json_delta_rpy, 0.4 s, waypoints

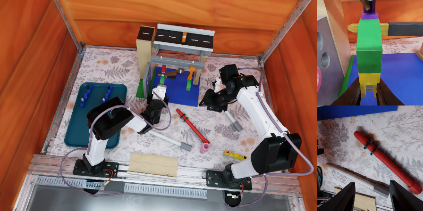R 286 -169 173, 9 41 -91, -15 -90 -42, 41. L 401 38 115, 99 -11 -12, -12 -99 -4, 18. Camera -135 19 940, 47 2 -88, 8 -100 2

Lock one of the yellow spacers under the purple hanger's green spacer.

{"right": {"position": {"x": 0.4, "y": -0.4, "z": -0.3}, "rotation": {"roll": -0.1, "pitch": -0.2, "yaw": 0.3}, "grip": 0.46}, "left": {"position": {"x": -2.4, "y": -10.3, "z": -0.5}, "rotation": {"roll": -0.6, "pitch": -0.6, "yaw": 4.0}, "grip": 0.00}}
